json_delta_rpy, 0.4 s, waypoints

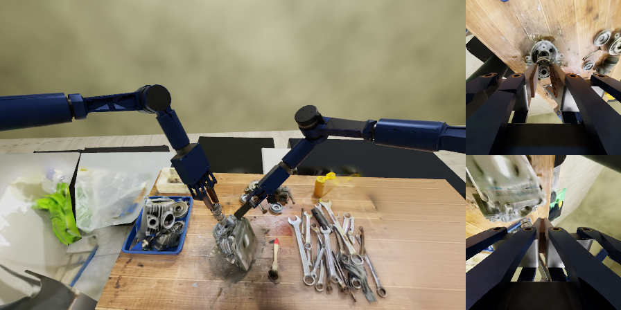R 425 -16 193, -44 70 -56, -77 3 64, 0. L 448 67 218, -17 -34 -93, 89 -47 1, 18. Base. Camera 16 -4 734, 79 1 -62, 0 -100 -1

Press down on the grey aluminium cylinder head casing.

{"right": {"position": {"x": -2.1, "y": 1.7, "z": -7.7}, "rotation": {"roll": -1.1, "pitch": 1.1, "yaw": 0.0}}, "left": {"position": {"x": 0.8, "y": -1.8, "z": -7.2}, "rotation": {"roll": 1.6, "pitch": -0.3, "yaw": -0.2}, "grip": 0.00}}
